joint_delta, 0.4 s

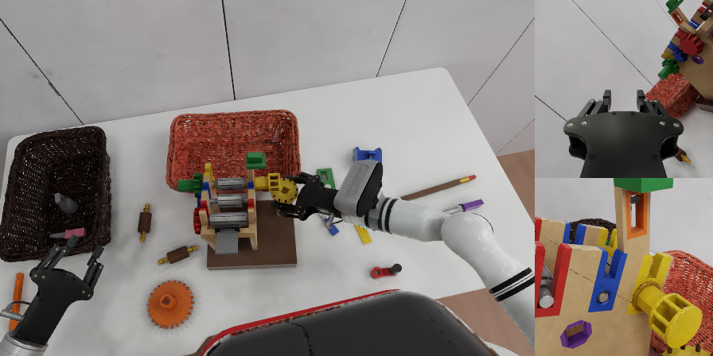R joints 1 112 -105 -90 -109 -41 121, 396 -62 134, 57 67 -48, 76 -65 0, 58. L joints 16 -102 86 53 32 83 -9, 322 282 242, 81 -58 10, -36 -62 -69, 34. Camera 112 38 792, 44 -10 -89, -21 -98 0

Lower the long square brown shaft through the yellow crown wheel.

R490491503487509494497501 L500500500500500500500501
